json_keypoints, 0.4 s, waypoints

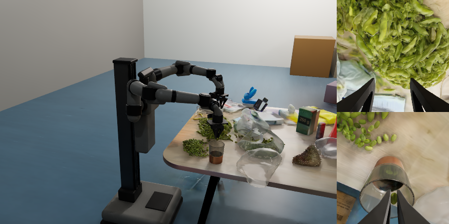R 542 -215 136, 1 0 -100, 86 50 1, 8. L 489 195 172, 0 -1 -100, -85 52 0, 44. Base. Camera 746 -1729 830, -29 89 -34, 95 30 0
{"right": {"points": [540.6, -214.9, 255.7, 530.1, -222.1, 135.5, 554.0, -208.1, 135.8]}, "left": {"points": [488.8, 195.9, 292.1, 461.2, 212.0, 172.0, 516.1, 178.6, 172.2]}, "base": [0.0, 0.0, 0.000]}

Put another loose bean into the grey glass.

{"right": {"points": [548.9, -243.3, 224.4, 538.2, -250.1, 104.4, 559.0, -237.3, 104.3]}, "left": {"points": [488.7, 195.9, 292.1, 461.0, 212.1, 172.0, 516.4, 178.6, 172.1]}}
